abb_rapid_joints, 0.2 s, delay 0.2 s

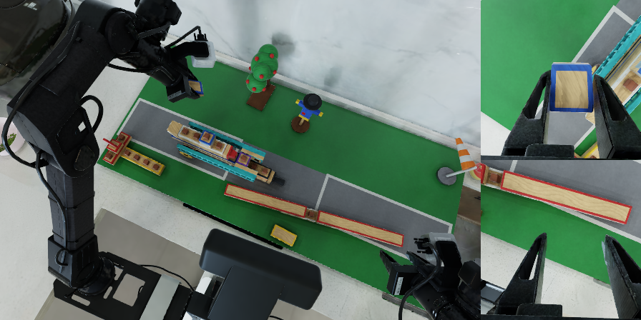R joints 3 61 -41 21 8 -13, 255 -295 189, 48 16 -86, 33 -95 0, 49. L joints -7 115 -135 72 -14 50, 452 234 223, 28 -33 -90, -85 -52 -7, 31. Camera 179 19 740, 27 10 -96, 35 -94 0
T_ROB_R: MoveAbsJ [2.9,60.7,-40.9,20.5,7.9,-13.5], vmax, fine, tool0;
T_ROB_R: g_MoveTo 48.8;
T_ROB_L: MoveAbsJ [-7.3,115.0,-135.5,72.2,-14.0,49.7], vmax, fine, tool0;
T_ROB_L: g_MoveTo 31.1;

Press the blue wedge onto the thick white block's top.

T_ROB_R: MoveAbsJ [3.2,57.9,-42.2,23.2,4.8,-6.9], vmax, fine, tool0;
T_ROB_R: g_MoveTo 49.1;
T_ROB_L: MoveAbsJ [-16.1,115.6,-137.3,74.5,-12.4,54.6], vmax, fine, tool0;
T_ROB_L: g_MoveTo 0.0;
